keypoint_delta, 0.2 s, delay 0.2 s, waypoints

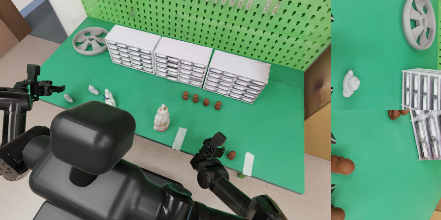R 274 964 347, 57 61 54, 68 0 -73, 53. L -601 853 655, 29 64 71, 93 -1 -37, 81. Camera 1040, 0 87 50, 100 0 0

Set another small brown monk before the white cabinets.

R518522516497499503504499497 L500500500504500498495500502
